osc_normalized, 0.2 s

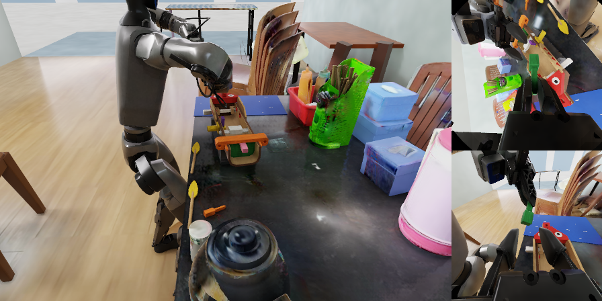R 187 -13 221, 10 98 -20, 99 -12 -9, 33. L 204 61 233, 15 -77 -62, -34 55 -76, 9. Camera -124 -886 519, 33 78 -54, 92 -39 0

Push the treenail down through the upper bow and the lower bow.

[-0.038, 0.000, 0.024, 0.095, -0.172, -0.009, 0.17, -0.025, 0.009, 0.011, -0.115, 0.184, 0.026, 1.00]
